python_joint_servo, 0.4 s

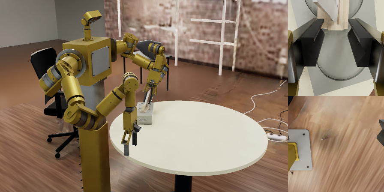R joints -48 40 86 -100 57 135 27, 429 -466 120, 0 0 -100, 1 -100 0, 91. L joints 27 69 -43 -112 -87 114 -15, 270 225 115, -20 -24 -95, -97 -10 23, 27. Camera 942 -1676 890, -32 88 -34, 94 34 0
right.servo_j([-0.843, 0.706, 1.505, -1.741, 0.995, 2.360, 0.479])
right.gripper.move(0.091)
left.servo_j([0.474, 1.203, -0.754, -1.952, -1.514, 1.997, -0.258])
left.gripper.move(0.027)

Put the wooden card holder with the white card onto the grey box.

left.servo_j([0.419, 1.219, -0.814, -1.926, -1.582, 2.062, -0.281])
left.gripper.move(0.075)
